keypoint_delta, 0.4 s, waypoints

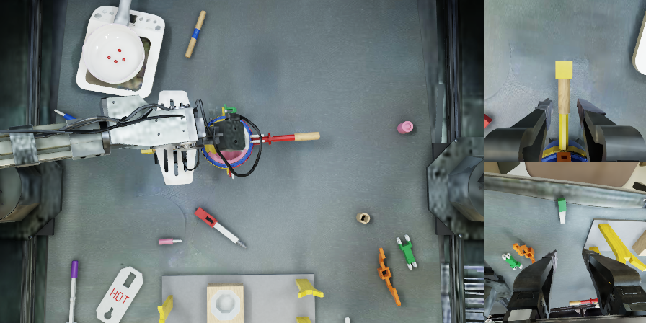R 213 753 -263, -12 97 20, -98 -9 -15, 34. L -141 748 81, -27 96 -1, -8 -1 100, 24. Camera 849, 0 100 7, 100 0 0

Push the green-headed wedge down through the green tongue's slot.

R498539470518494514510502508 L500500500499500505500500496
